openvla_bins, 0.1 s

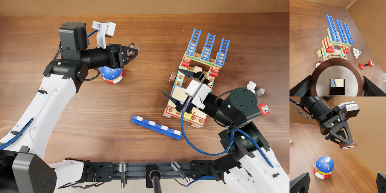R 79 -41 521, -81 -52 27, 51 -85 -9, 76. L -45 -144 589, 84 -27 48, 54 26 -80, 51. Camera 780, 0 -30 -95

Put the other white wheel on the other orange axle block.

125 127 128 129 128 126 209 135 137 124 126 133 132 28
